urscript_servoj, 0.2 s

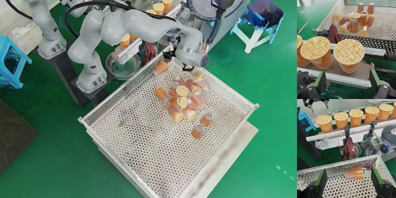R joints -77 28 19 -100 30 84 -140, 375 -554 221, 20 82 -54, 97 -24 -1, 88. L joints -28 -5 -5 -161 -117 137 155, 317 -111 146, 16 -84 -52, -98 -19 -1, 88. Camera -459 -1096 1399, 36 30 -88, 65 -76 0
servoj([-1.3354, 0.4974, 0.3268, -1.7404, 0.5198, 1.4636, -2.4484]) # right
rq_move(0) # right
servoj([-0.4870, -0.0960, -0.0845, -2.8022, -2.0368, 2.3837, 2.7019]) # left
rq_move(0) # left

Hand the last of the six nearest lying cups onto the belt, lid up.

servoj([-0.4743, -0.1367, -0.0782, -2.8251, -1.9788, 2.3665, 2.6479]) # left
